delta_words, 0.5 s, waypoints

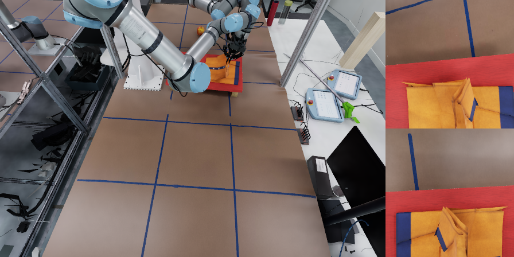R 224 751 1041, -24 97 4, -95 -24 19, 11. L 256 748 1196, -23 97 4, 95 24 -19, 11. Camera 979, 0 82 57, 100 0 0

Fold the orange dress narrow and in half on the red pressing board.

R right 65 down 79 near 14 tipaway 2 tipleft 10 close 11 L right 65 down 79 near 11 tipaway 2 tipleft 10 close 11
